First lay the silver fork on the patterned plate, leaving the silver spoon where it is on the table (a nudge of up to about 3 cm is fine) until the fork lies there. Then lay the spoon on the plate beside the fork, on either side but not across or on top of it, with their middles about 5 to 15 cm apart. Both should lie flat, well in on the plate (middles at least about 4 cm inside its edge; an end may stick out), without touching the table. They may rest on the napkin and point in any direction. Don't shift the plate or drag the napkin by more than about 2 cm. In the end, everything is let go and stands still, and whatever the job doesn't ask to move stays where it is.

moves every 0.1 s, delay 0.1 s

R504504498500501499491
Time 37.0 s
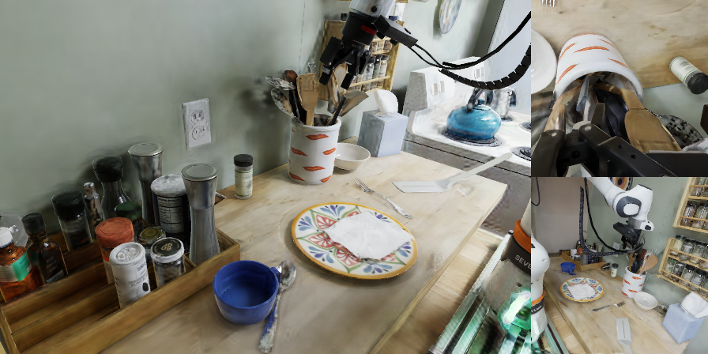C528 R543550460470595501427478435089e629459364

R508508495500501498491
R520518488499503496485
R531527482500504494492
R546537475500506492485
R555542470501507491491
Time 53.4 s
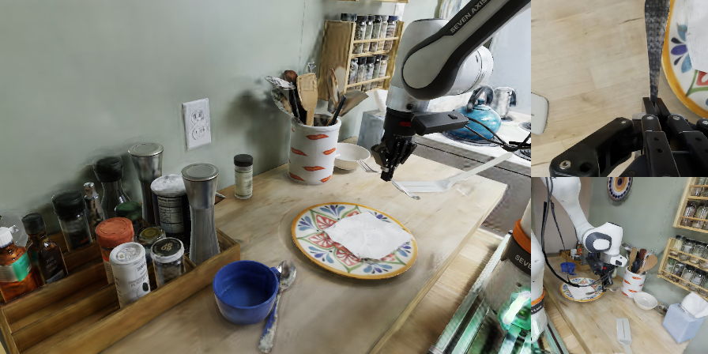C528 R575596430498600501413498450006e632460355

R447500434499495498494
R458514447499495498494
R468526460499496498494
R482536478499497499494
R490544490499498499494
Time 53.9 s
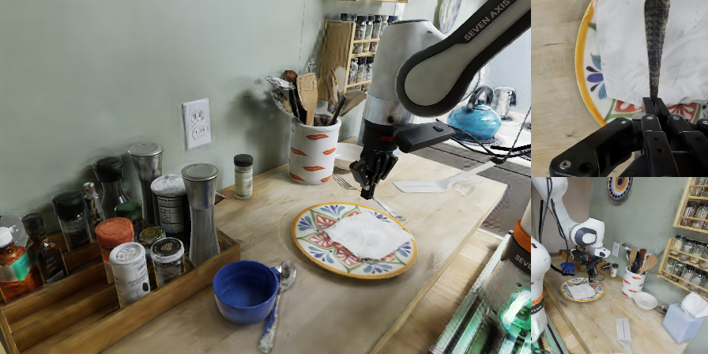C528 R560598411498600501418499443006e633460353

R494544497
R495542498
R495533499
R495526499
R494517500
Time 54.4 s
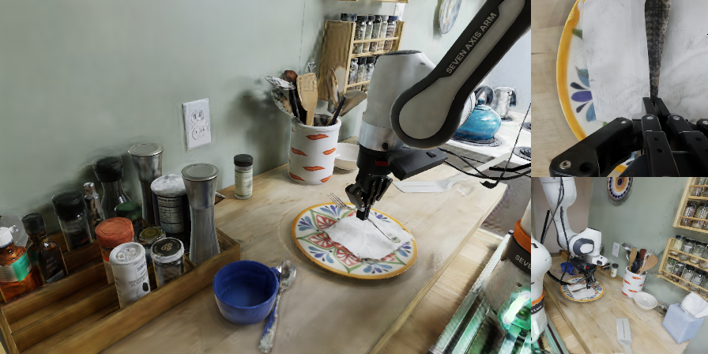C528 R560610409498600501419499442006e623459362

R493510501
R493507501
R493505501
R493505501
R493505501
R494505501
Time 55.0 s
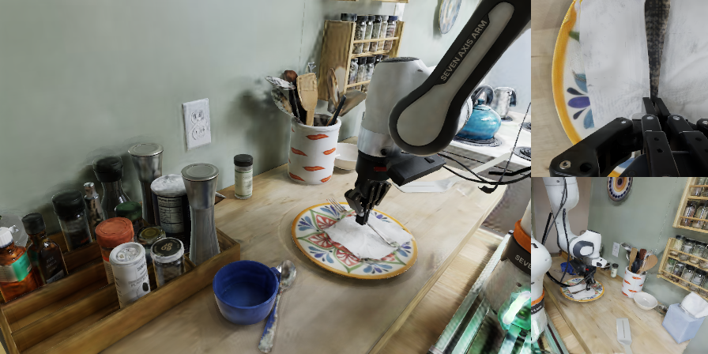C528 R559612409498600500419499441006e619459365

R496504501
R498503502
R500501502
hold
hold
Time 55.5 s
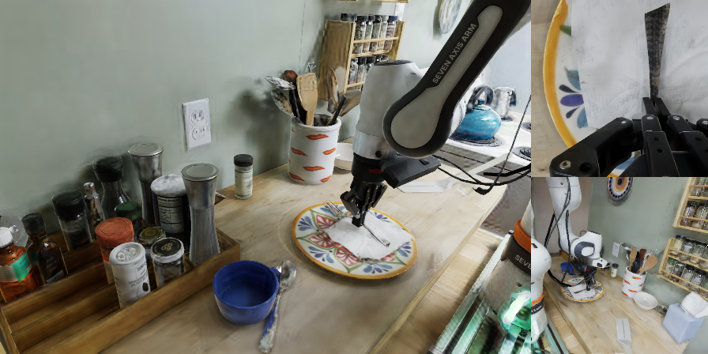C528 R558614409499600500419499442006e616459366

hold
hold
hold
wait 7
R502500499
R502500498
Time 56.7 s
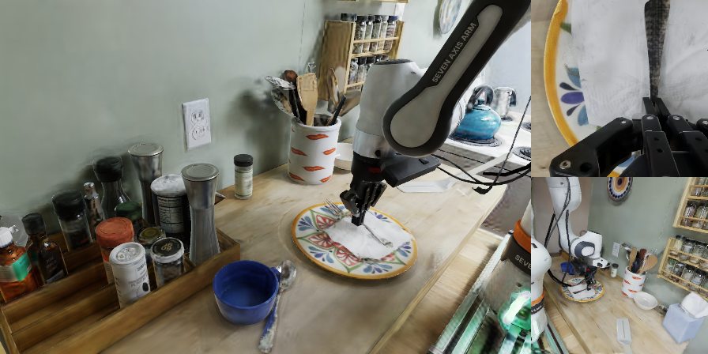C528 R558613410499600500418499442006e617459366

R502501498
hold
hold
hold
hold
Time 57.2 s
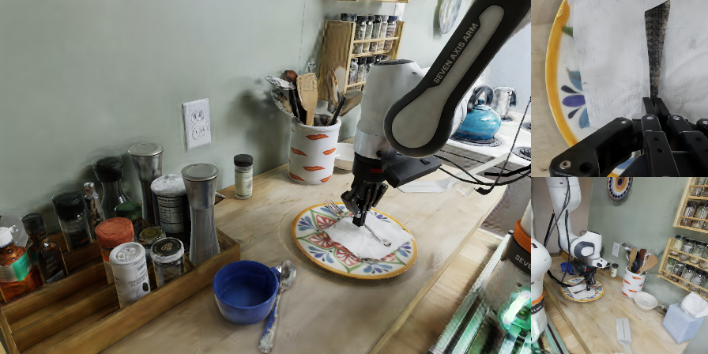C528 R558614409499600500418499442006e617459366

hold
R499500500500500500540
R499500500500500500540
R500500500500500500540
R500500500500500500539
R500500500500500500530
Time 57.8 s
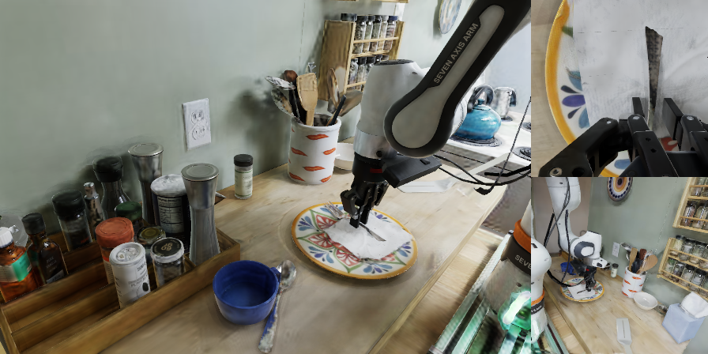C528 R558614409499600500419499442030e617459366

R500500500500500500522
R500500500500500500513
hold
hold
hold
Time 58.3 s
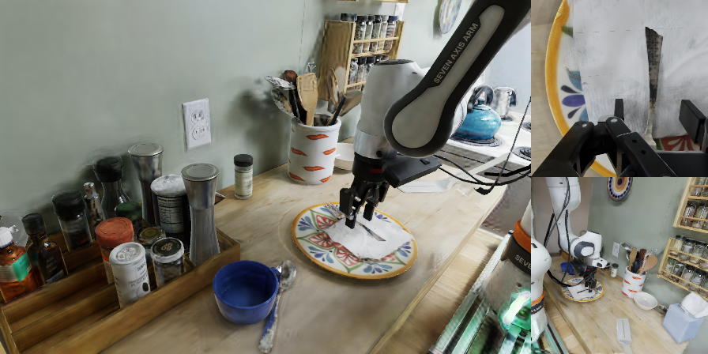C528 R558613409499600500419499442056e618459364

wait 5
R500493500
R500485500
R496469496499502500500
R493455491499503499500
R472459474498511499500
R453468457497518500500
R439483443495527499500
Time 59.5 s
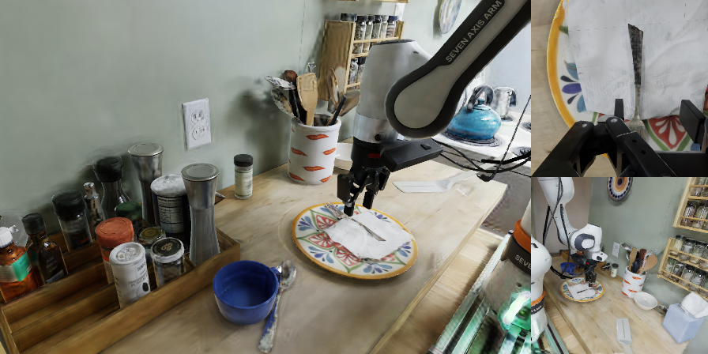C528 R554604407499600501415499447056e624459358

R433494436493533498500
R430500436492538497500
R428504437490541497500
R429507440490540497500
R432509442489538497500
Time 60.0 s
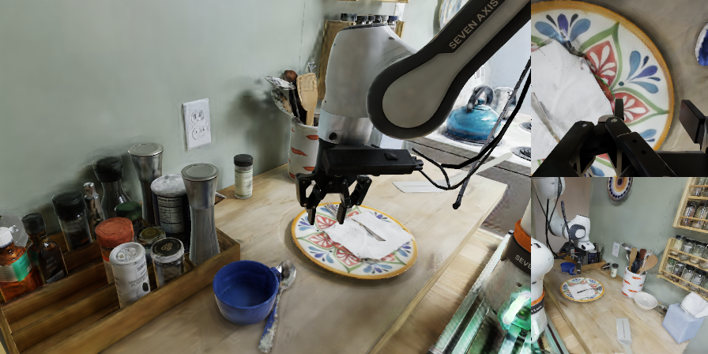C528 R531598385496600499401496488056e620459356

R446518455490531497500
R459527466491525497500
R474531481493516497500
R483532491495509498500
R488527496496504499500
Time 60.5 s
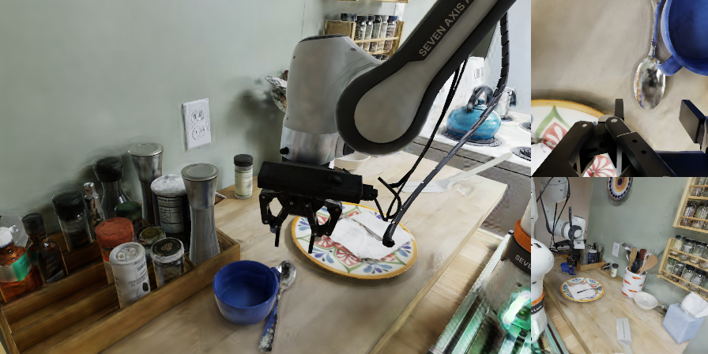C528 R517604371496600492403498523056e607461363

R490521498
R491514500
R491509502
R492507502
R492506503
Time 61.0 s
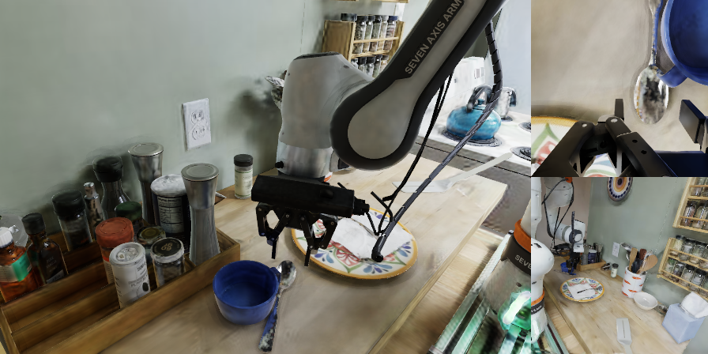C528 R516608370496600491403499525056e602462366

R493506503
R493506503
R494506502
R496505502
R497503501
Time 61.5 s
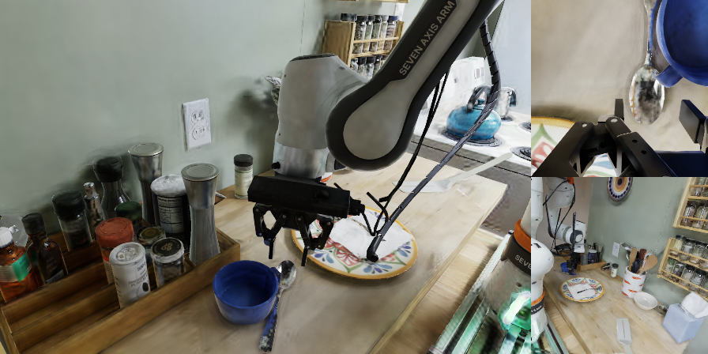C528 R515609370496599490403499525056e600463367

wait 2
R501498499
R502498499
R502498499
R502498499
R502498499
R502498499
R502498499
R502498499
R502499499
R502499499
R503499499
R503500500
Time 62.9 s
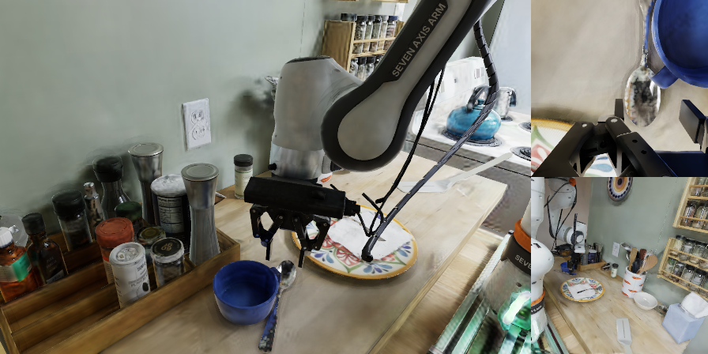C528 R514609370496599490403499525056e599463368

R502500500
hold
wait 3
R500507500
R500513501498501500500
R500519501497502500500
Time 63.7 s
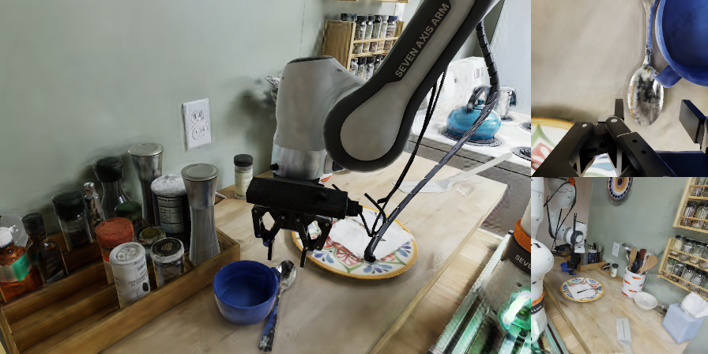C528 R515609370497599490403499525056e599463368

R499523501496502501500
R497523501497502501500
R496522502497502500500
R496518502
R495515503
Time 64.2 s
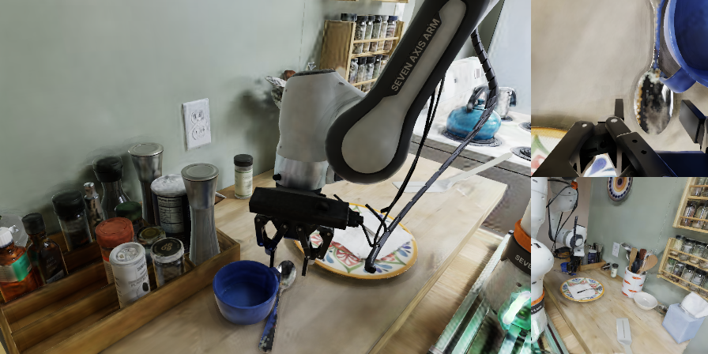C528 R516615370496599488404500526056e596464371

R494512503
R494509503
R494507503
R494507503
R494506503
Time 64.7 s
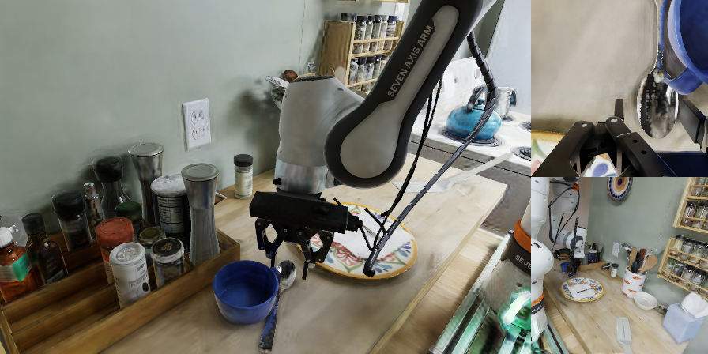C528 R516616370496599488404500527056e594465372

R494506503
R494506502
R494505501
R496503500
R498501499
hold
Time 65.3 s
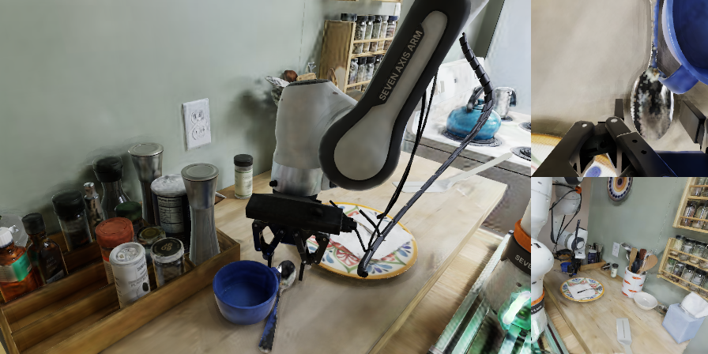C528 R515618371496599487404500527056e592466374

hold
R501498500
R501498500
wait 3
R501498500
R501498500
R501498500
R501498501
hold
hold
R502500500
R503501500
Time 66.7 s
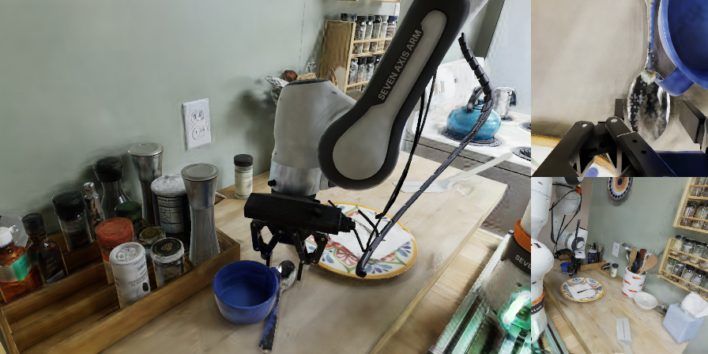C528 R514618371496599487404500527056e592466374

R503501500
R504501500
R504500499
R503500500500500500460
R502499500500500500460
R501499500500500501460
R500500500500500501460
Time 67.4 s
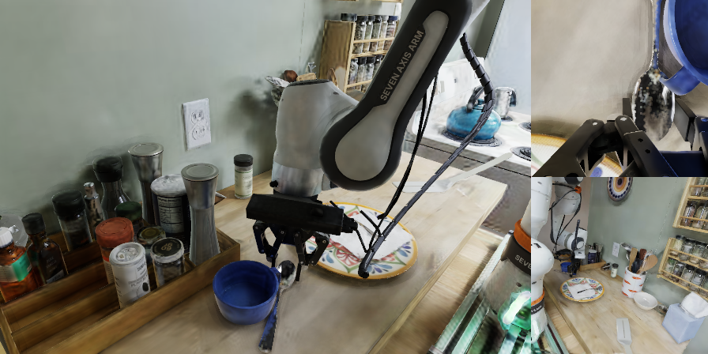C528 R515618371496599487404500527039e593466373

R500500499500500501461
R499500499500500501461
R499500499500500501461
hold
hold
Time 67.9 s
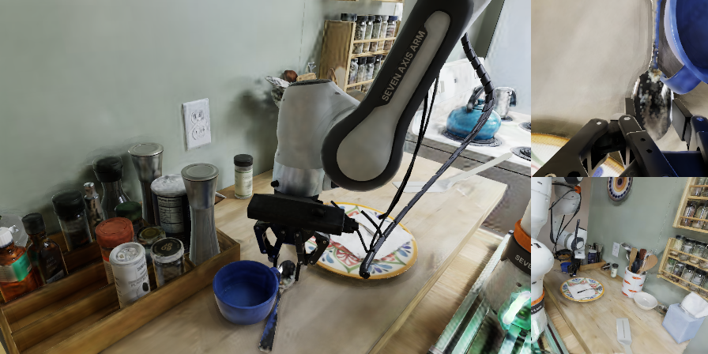C528 R515618371496599488404499527039e593466373

hold
hold
R503500498
R507499497
R511499496
R514498496
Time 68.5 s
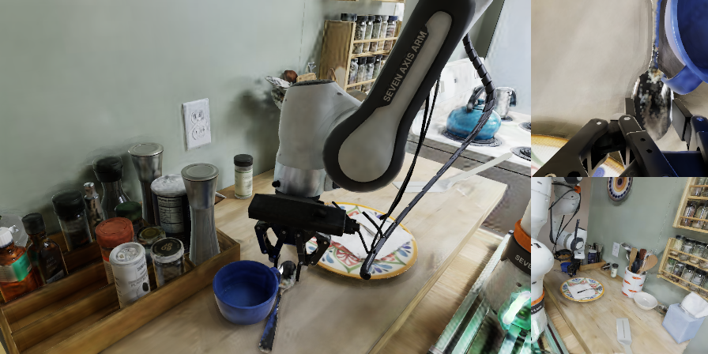C528 R516618370495599488404499528039e594465372

R516492496
R516486496
R512473498
R508462500
R510456515500494498490
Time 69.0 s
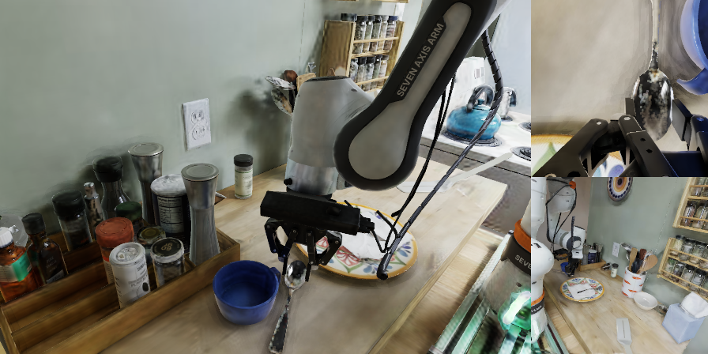C528 R520614369494599487404498528039e599463369

R512454528500490498490
R518466550500480498490
R522479568499472498490
R524490578499463498490
R525497583498456497490
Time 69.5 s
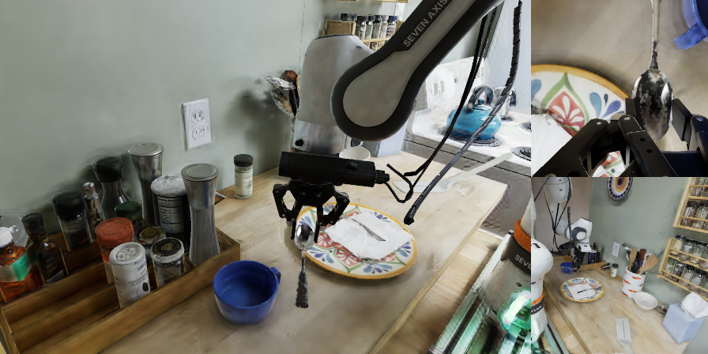C528 R524602382496599488400497509039e610460363

R521503577499454496490
R517507570498453496490
R510521549498459496490
R504533531498464496490
R501537516498475496490
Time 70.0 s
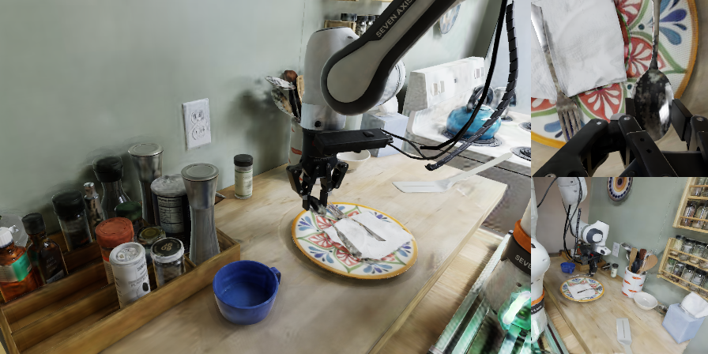C528 R532604408503599489411498454039e608461370

R497536510498484497490
R495529509499491498490
R495521510499495498490
R495514510500496499490
R496509511500497499490
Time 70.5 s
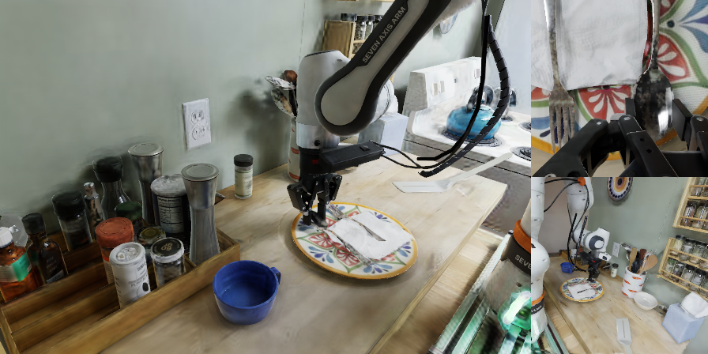C528 R532612408506599488417499444039e602463376

R496506511500497499490
R497505511
R497505510
R498506510
R499506509
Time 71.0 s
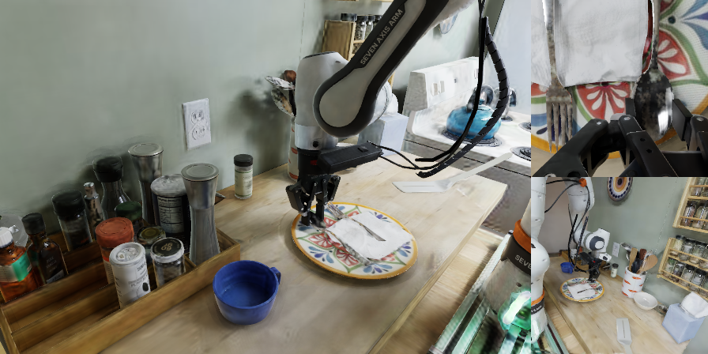C528 R532613408506599489418499443039e601464377

R499505506
R500503503
hold
hold
R501497499
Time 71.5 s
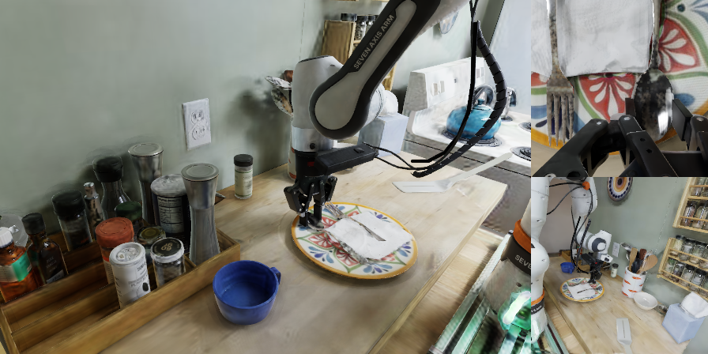C528 R531615411507599488419499442039e599465380

R501497498
R502498498
R502498498
R502498498
R502498498
R501498498
R501498498
R501497499
R501497499
R500498499
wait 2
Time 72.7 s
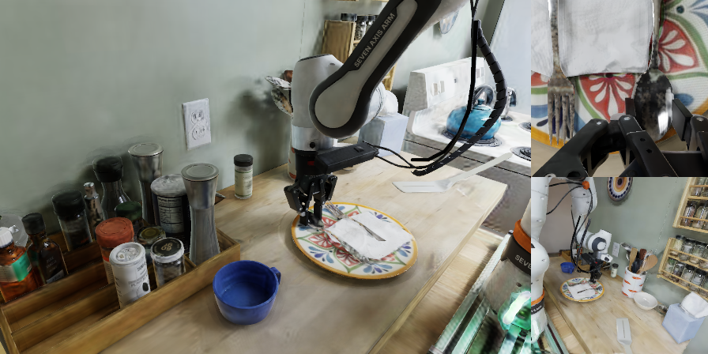C528 R531614410508599488419499442039e599465380

hold
hold
R501501499500501500521
R501501499500501500521
R501500500500501500521
R500500500500501500515
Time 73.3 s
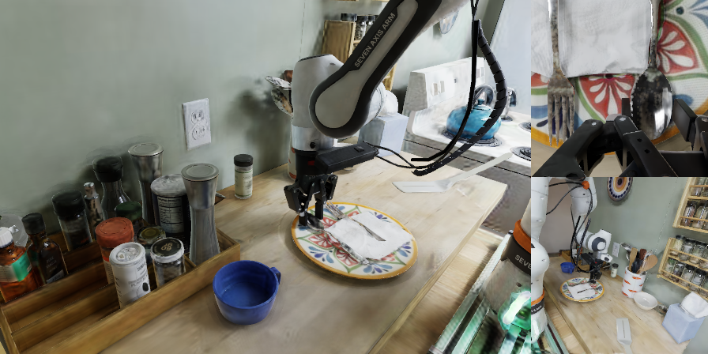C528 R531614410508599488419499442049e599465379

R500500500500501500506
hold
hold
hold
hold
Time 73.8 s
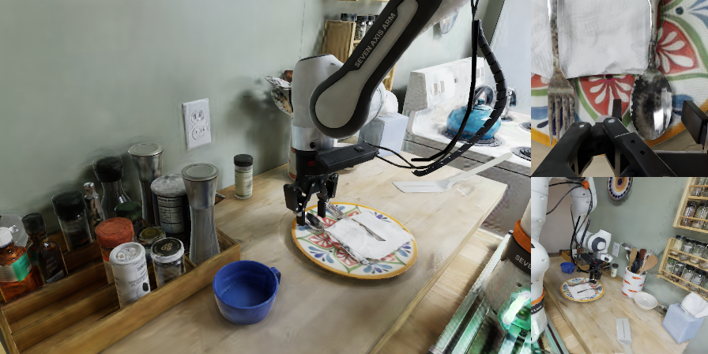C528 R532614410508599488418500442060e600464379

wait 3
R500494500
R500489500
R500473500
R500459500
R499447499500500501512
R498440499500499501512
R497445498499499501518
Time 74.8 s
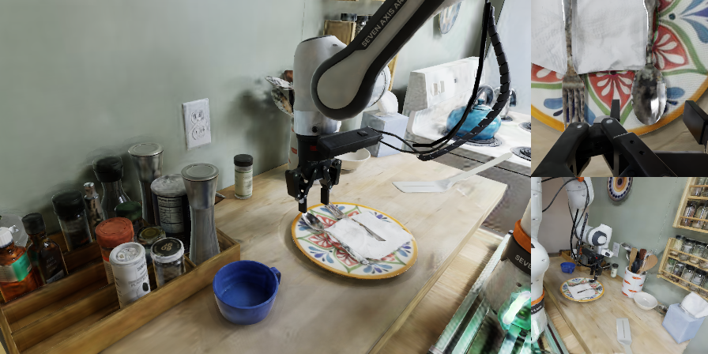C528 R532604411508599489418501443067e605462373

R497452497499498501509
R496466497498498501516
R496477497498498501508
R495488498497498501507
R494495498497498501500
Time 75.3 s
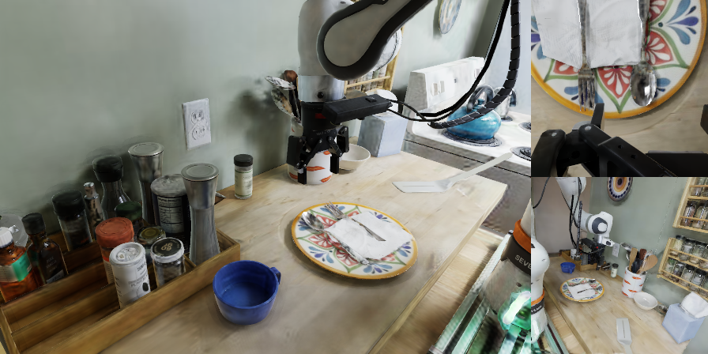C528 R533588411509599491418502443088e614460364

R494499499497498501500
R494499499497498501500
R494499499497498501500
R494499499497498501500
R494500500497499501500
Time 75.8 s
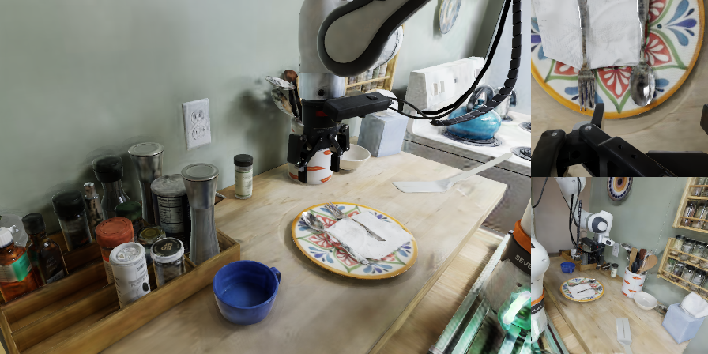C528 R533588410508599490418501443088e615459364

R495501500
R496502501
R497503501
R498503500
R499502500
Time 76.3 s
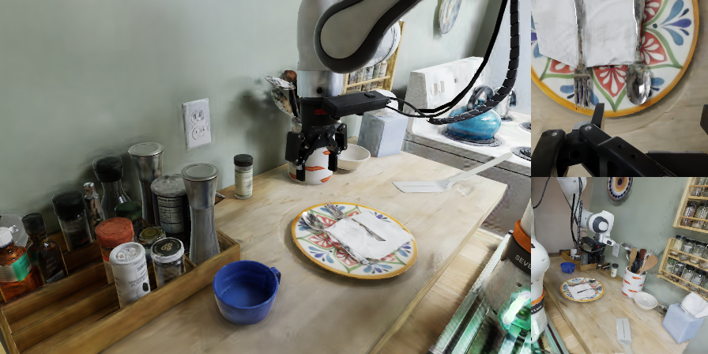C528 R532587410508599488418499442088e614460365

hold
hold
hold
hold
hold
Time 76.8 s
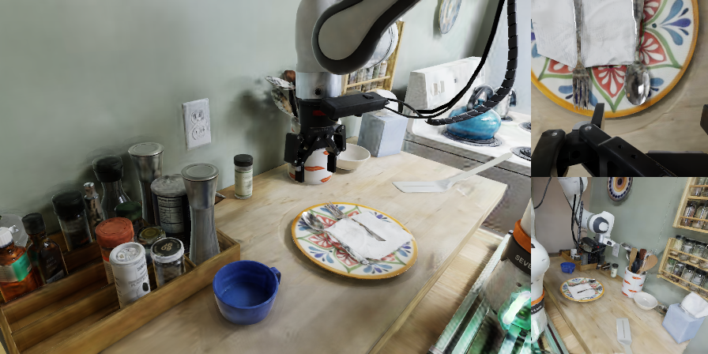C528 R531588410508599488418499442088e613460366

hold
hold
hold
hold
hold
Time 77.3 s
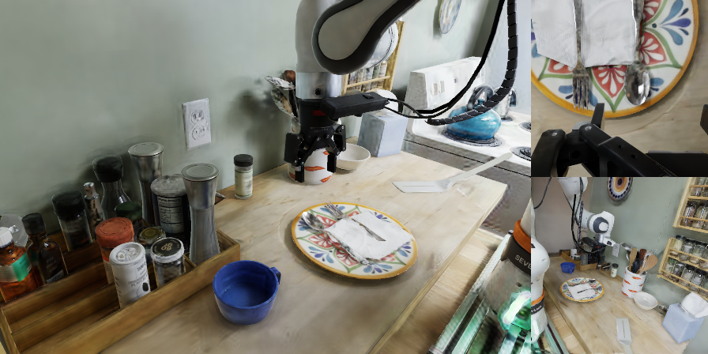C528 R531588410508599488418499442088e613460366

hold
hold
hold
hold
hold
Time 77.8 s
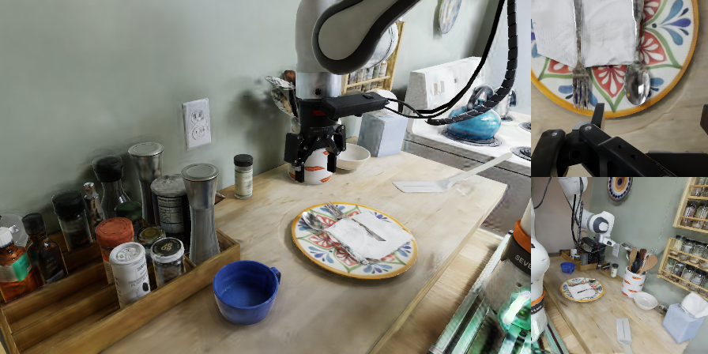C528 R531588410508599488418499442088e613460366

done
